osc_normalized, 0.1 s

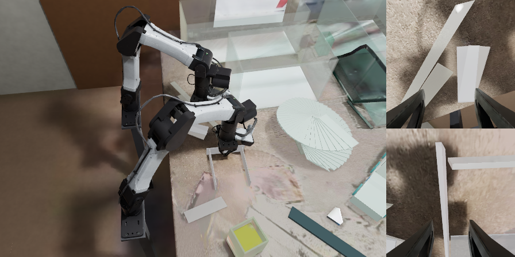R 356 -44 37, -4 -2 -100, -1 -100 2, 43. L 292 118 99, 1 -2 -100, -43 -90 1, 60. Camera 159 -673 1082, 7 58 -81, 99 -12 0

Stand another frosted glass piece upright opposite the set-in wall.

[-0.018, -0.001, 0.077, 0.023, 0.010, 0.002, 0.12, -0.002, -0.032, -0.034, 0.000, 0.000, 0.000, -0.23]
